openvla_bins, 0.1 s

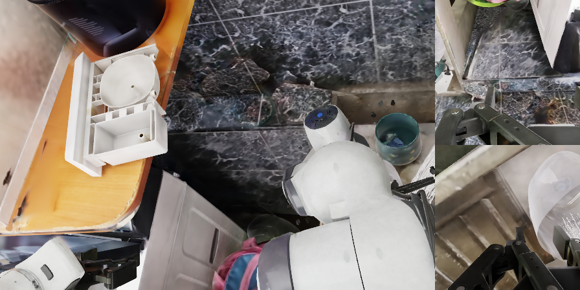R 368 133 1037, 48 56 67, 62 -76 19, 38. L -180 199 742, 40 -4 91, -92 -1 40, 88. Camera 1218, -37 -42 -83

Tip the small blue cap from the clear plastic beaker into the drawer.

129 129 130 128 128 128 109 128 128 128 128 128 128 255
